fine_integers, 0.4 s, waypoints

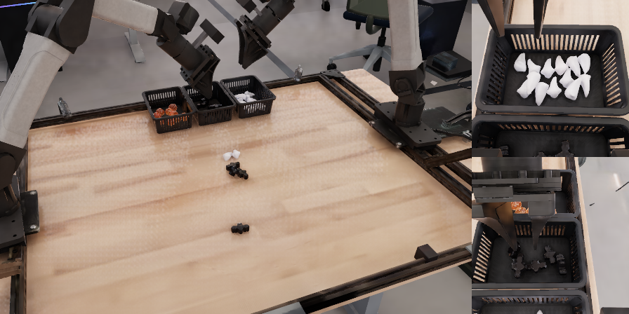R 318 -154 120, 5 74 -67, 100 -3 3, 27. L 290 -32 64, 3 -68 -73, -100 -2 -2, 25. Camera -727 264 595, 77 -29 -57, -35 -94 0
31824,-15446,12016,-17529,-17245,-8147,2711,29007,-3240,6374,18070,-17824,7321,2515

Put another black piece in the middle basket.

18845,-21419,12008,-23315,-14167,-7323,3928,23530,-2352,13008,16580,-19476,6030,2535
